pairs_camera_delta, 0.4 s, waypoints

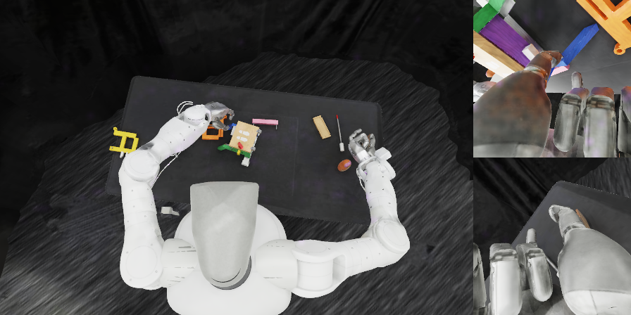R 553 -103 1256, 51 -79 35, 86 44 -25, 36, tips -47 -73 199, -45 -119 200, -24 -78 98, -3 -82 92, 18 -87 80. L -36 -155 1313, 34 34 88, 25 -93 27, 32, tips -46 73 197, -45 112 197, -25 75 101, -5 78 96, 15 80 86. Camera 1288, -1 -30 -96

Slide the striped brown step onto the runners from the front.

R: position x=+25 y=+28 z=+3 rotation rx=-0.2 ry=-5.4 rz=+5.5 grip=-1 thumb thumb_x=+0 thumb_y=+0 thumb_z=+0 index index_x=+0 index_y=+0 index_z=+0 ring ring_x=+0 ring_y=+0 ring_z=+0 | L: position x=+0 y=+0 z=+0 grip=+3 thumb thumb_x=+0 thumb_y=+0 thumb_z=+0 little little_x=+0 little_y=+0 little_z=+0
